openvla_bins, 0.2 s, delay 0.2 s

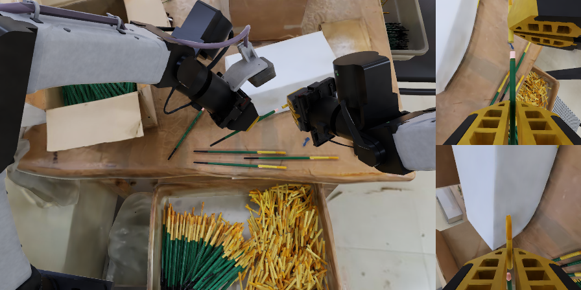R 145 -78 612, -38 -29 88, 35 84 42, 4. L 60 -48 601, 68 37 63, 39 55 -74, 4. Camera 651, -7 -41 -91

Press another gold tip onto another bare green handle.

124 130 128 129 126 126 0 128 128 128 128 128 128 0
